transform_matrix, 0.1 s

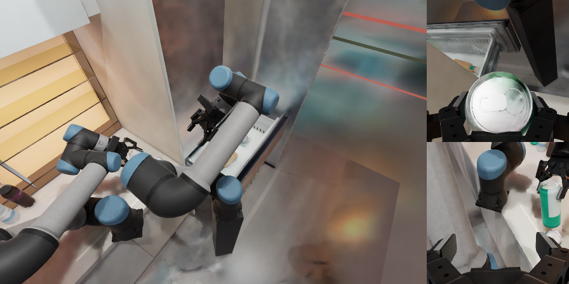R 160 -129 732, -26 70 -66, 94 35 1, 85. L 233 151 553, -5 -69 -72, -81 46 -37, 60. Camera -386 -110 1381, 61 -11 -78, -18 -98 0
right matrix: -0.241 0.935 -0.259 0.160 0.618 0.354 0.702 -0.129 0.749 0.009 -0.663 0.732; gripper: 0.085
left matrix: -0.587 -0.808 -0.054 0.233 -0.562 0.455 -0.690 0.151 0.582 -0.375 -0.722 0.553; gripper: 0.060

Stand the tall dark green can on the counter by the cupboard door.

right matrix: -0.241 0.935 -0.259 0.160 0.618 0.354 0.703 -0.129 0.749 0.009 -0.663 0.732
left matrix: -0.357 -0.934 -0.017 0.216 -0.706 0.282 -0.650 0.220 0.612 -0.220 -0.760 0.505; gripper: 0.021
